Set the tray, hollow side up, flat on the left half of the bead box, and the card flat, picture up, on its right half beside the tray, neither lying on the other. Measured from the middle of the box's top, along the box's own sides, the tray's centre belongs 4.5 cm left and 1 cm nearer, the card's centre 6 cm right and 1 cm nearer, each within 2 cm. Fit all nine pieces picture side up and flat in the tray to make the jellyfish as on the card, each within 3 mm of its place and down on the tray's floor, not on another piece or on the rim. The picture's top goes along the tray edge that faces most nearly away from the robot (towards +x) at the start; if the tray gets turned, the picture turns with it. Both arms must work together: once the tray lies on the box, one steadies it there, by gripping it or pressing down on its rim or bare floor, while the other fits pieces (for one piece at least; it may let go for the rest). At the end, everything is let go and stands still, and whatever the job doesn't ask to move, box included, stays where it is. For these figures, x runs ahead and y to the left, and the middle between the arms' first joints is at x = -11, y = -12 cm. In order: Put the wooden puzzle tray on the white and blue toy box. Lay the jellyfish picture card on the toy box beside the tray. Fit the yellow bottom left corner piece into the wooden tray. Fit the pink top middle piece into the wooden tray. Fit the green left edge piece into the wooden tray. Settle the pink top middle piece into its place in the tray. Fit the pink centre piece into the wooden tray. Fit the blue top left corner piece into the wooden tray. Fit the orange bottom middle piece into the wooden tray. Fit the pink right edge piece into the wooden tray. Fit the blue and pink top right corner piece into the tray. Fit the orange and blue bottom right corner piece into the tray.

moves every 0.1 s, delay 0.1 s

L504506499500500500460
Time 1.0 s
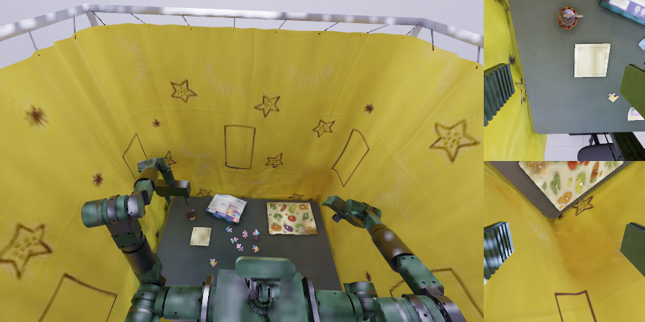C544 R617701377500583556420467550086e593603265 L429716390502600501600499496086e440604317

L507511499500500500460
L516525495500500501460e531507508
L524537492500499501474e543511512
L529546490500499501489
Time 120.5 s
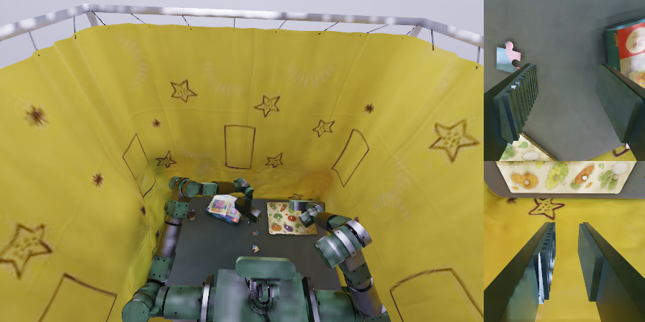C544 R591730404501576564400501501018e575611303 L519769395500600499421501561046e458647364

L534522474500515501500e531515496
L518522485500511500500
L504519495500507500500
L500513500
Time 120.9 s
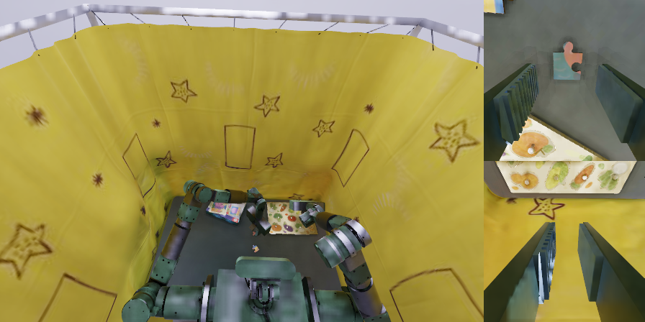C544 R591730404501576564400501501018e575611303 L533777384500600500438500578046e471653362

L501508500
L500503499e496506505
Le495504504
hold
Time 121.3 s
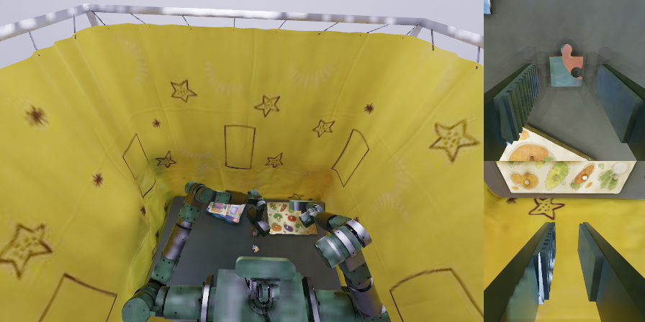C544 R591730404501576564400501501018e575611303 L534780384500600500439500580046e471655363

hold
hold
L500503500500499500492
L500505501500499500492
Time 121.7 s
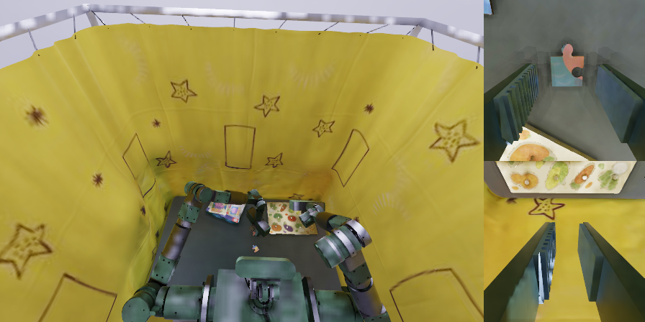C544 R591730404501576564400501501018e575611303 L533780383500600500439500579044e470656364

L499509500
L499512500
L500510500e496511507
L500507499e494510507
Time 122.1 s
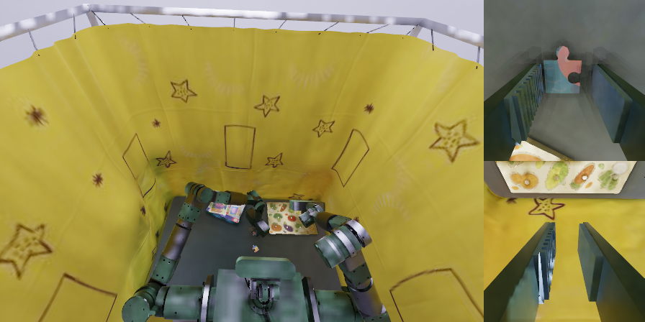C544 R591730404501576564400501501018e575611303 L533784384500600500439500579039e471658365

L500504498
hold
hold
hold
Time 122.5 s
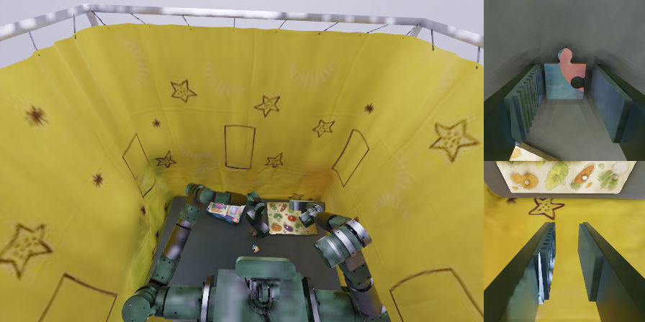C544 R591730404501576564400501501018e575611303 L533785384500600500439500579039e470660366

L500500500500500500483
L500499500500500500483
L500499500500500500494
L500500500500500500494
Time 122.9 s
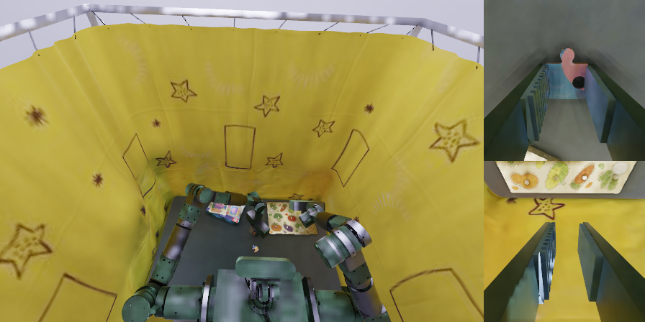C544 R591730404501576564400501501018e575611303 L533785384500600500439500579028e470660366

L500493501500499500494
L500487501500498500505
L497472503500490500500e488485498
L494459506500483500500e484476494
L480463522501480500500
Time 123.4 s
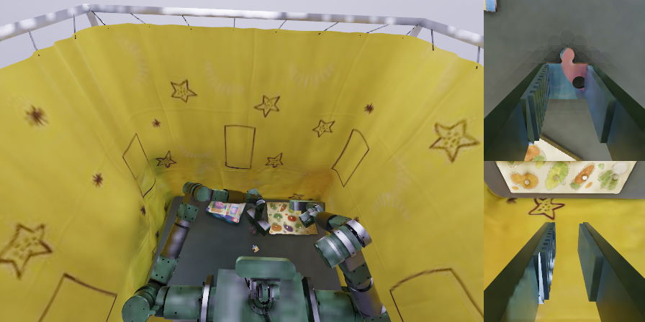C544 R591730404501576564400501501018e575611303 L532777384500600499430500572028e466656366

L466470536501477500500
L460478541500476500500
L459483542500476500500
L463486538500478500500
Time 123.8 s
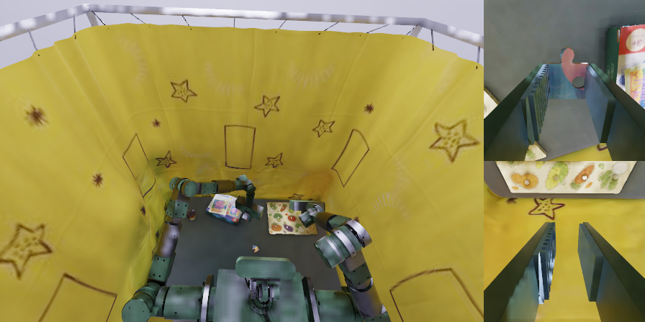C544 R591730404501576564400501501018e575611303 L518765399500600500410500544027e456649365

L468488533500481500500
L478491522500487500500
L486494513500492500500
L494497506500497500500
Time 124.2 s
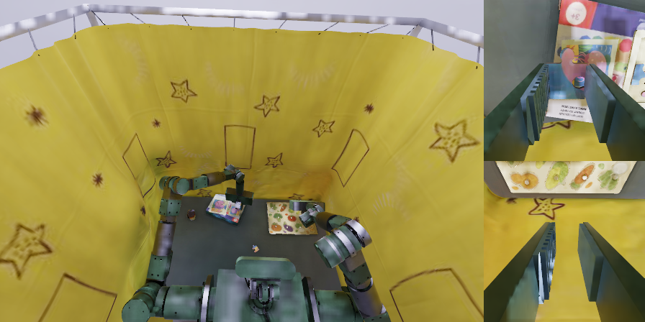C544 R591730404501576564400501501018e575611303 L507761412500600500402500520027e448648367

L499499502
hold
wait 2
L498502499e501499499
L494507500498500500500e507499498
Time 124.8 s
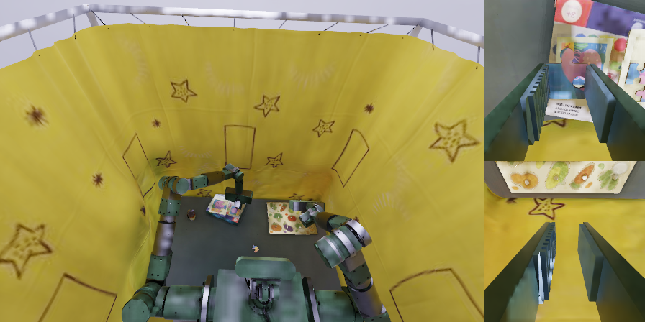C544 R591730404501576564400501501018e575611303 L506760413500600500402500518028e448648367

L489512504496500501500e516500497
L484515508496500502500e522500496
L482513513e525500494
L481509520e525500493
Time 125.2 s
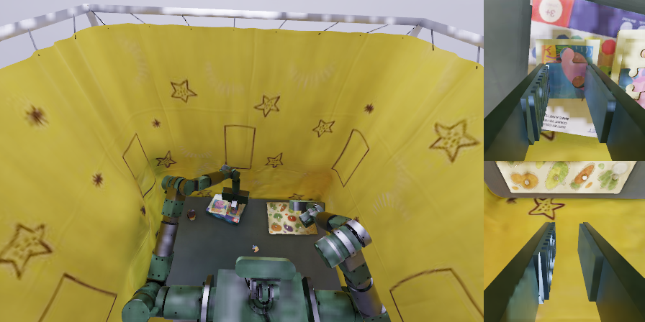C544 R591730404501576564400501501018e575611303 L500766415498600494402500519027e455648366

L481504525502499499500e524501493
L483500526504499499500e521501493
L486497523504500499500e516501495
L492497515503500499500e510501497
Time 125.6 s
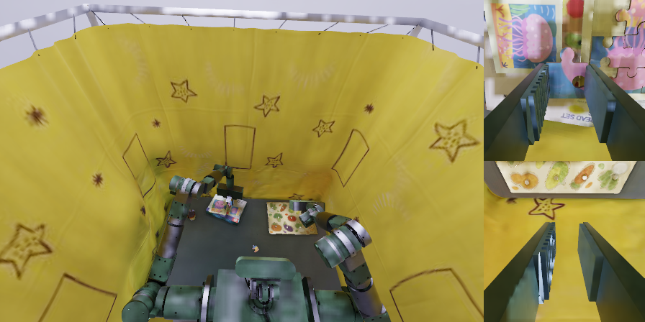C544 R591730404501576564400501501018e575611303 L492768425500600497402500518027e464648363

L497498506e504500498
hold
hold
hold
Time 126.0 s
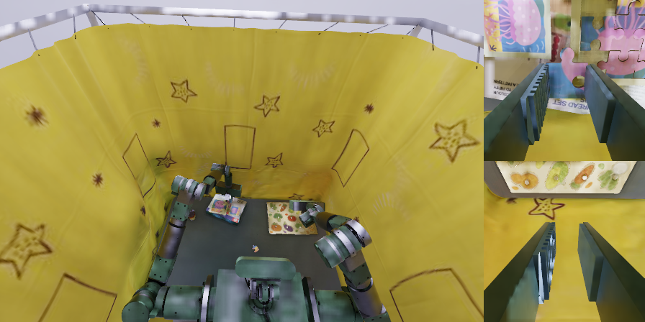C544 R591730404501576564400501501018e575611303 L491767428501600500402501518027e466649362

hold
L496504500
L492509500
L491511500
L490512500
L492509500
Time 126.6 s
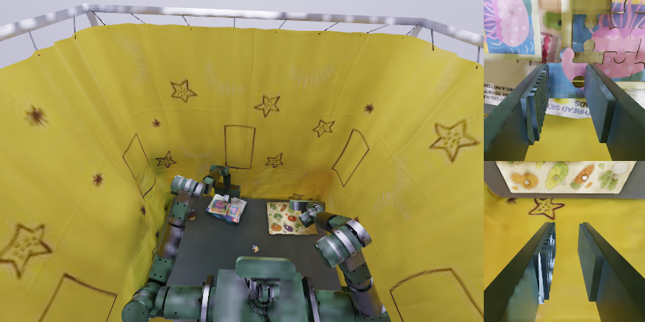C544 R591730404501576564400501501018e575611303 L488770429501600500402500518027e465649363

L495506499e490503505
L496505499e489502505
L497504500
L498502500
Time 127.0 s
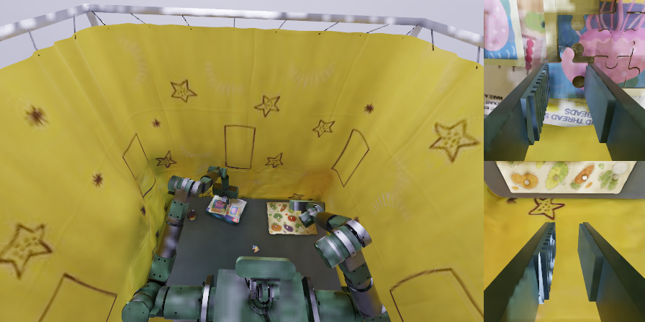C544 R591730404501576564400501501018e575611303 L486772429500600500402500519027e462650365

hold
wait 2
L499504500
L497506500
L496506499
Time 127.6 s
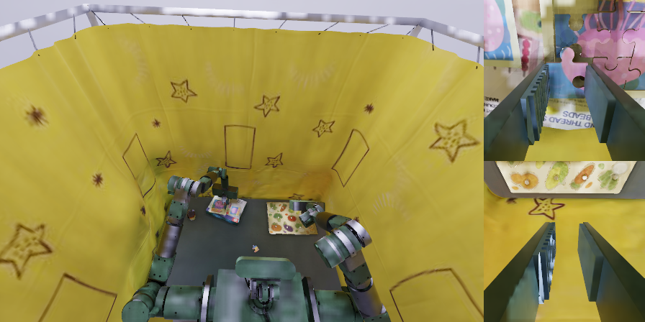C544 R591730404501576564400501501018e575611303 L485773429501600500402500518027e461650365

L496504500
L498502500
hold
hold
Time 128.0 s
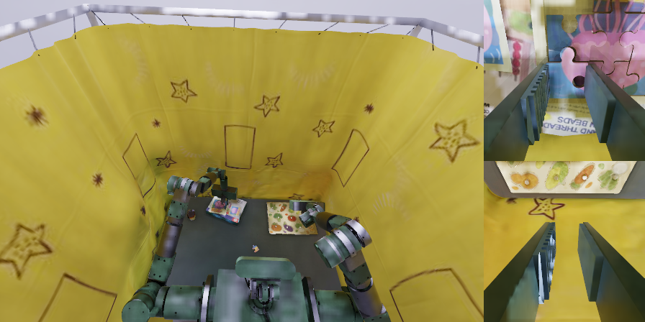C544 R591730404501576564400501501018e575611303 L484775429501600500402500518027e461651366

hold
L501499500
L502496500
L500499500
L497503500
L498502500
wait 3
L500500500500500501514
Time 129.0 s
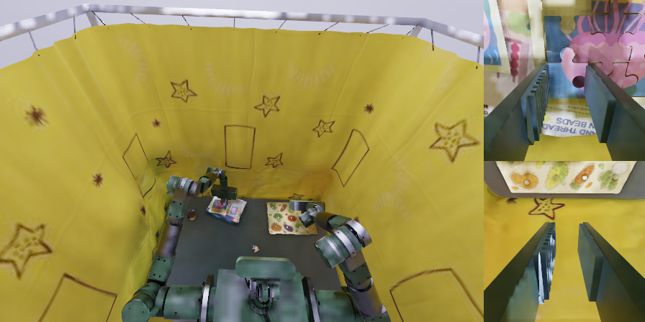C544 R591730404501576564400501501018e575611303 L484775429501600500402500518027e460651366

L500500500500500501508
hold
hold
hold
